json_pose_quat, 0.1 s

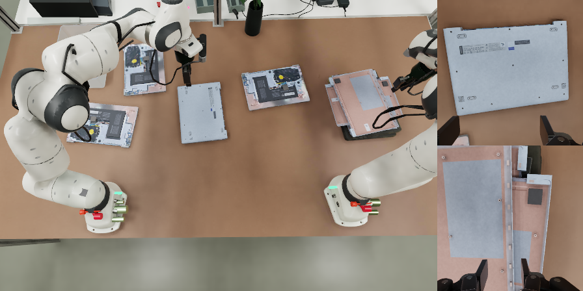R 424 -788 181, -3 11 -99, 18 -98 -11, 42. L 478 142 233, -21 0 -98, -98 -2 21, 89. Camera -151 20 1221, 31 0 -95, -3 -100 -1
{"right": {"position": [0.424, -0.788, 0.181], "rotation": [0.055, -0.994, -0.093, 0.010], "gripper": 0.042}, "left": {"position": [0.478, 0.142, 0.233], "rotation": [0.073, 0.709, -0.697, -0.073], "gripper": 0.089}}

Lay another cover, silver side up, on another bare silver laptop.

{"right": {"position": [0.433, -0.785, 0.138], "rotation": [0.018, -0.995, -0.097, 0.001]}, "left": {"gripper": 0.088}}
